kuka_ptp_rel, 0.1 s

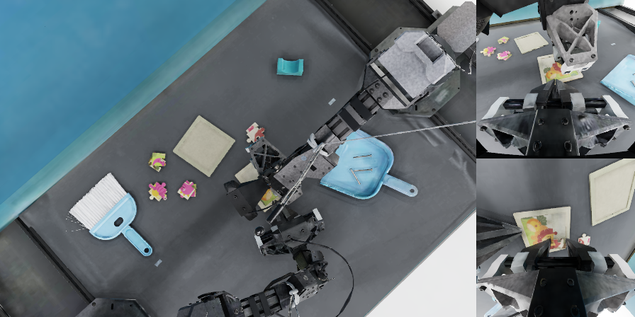R joints -2 26 13 -17 54 15, 66 -58 21, 25 -3 -97, 96 -10 25, 34. L joints -23 44 2 67 73 -134, -11 -14 16, 84 -28 -47, -32 -95 0, 0. Camera -37 123 1396, 12 -10 -99, -67 -74 0

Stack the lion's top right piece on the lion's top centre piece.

R: PTP_REL {A1 -0.21, A2 -0.08, A3 0.07, A4 -0.17, A5 -0.10, A6 -0.14}
R: GRIP(21.9)
L: PTP_REL {A1 -0.02, A2 0.02, A3 -0.14, A4 -0.05, A5 0.06, A6 0.11}
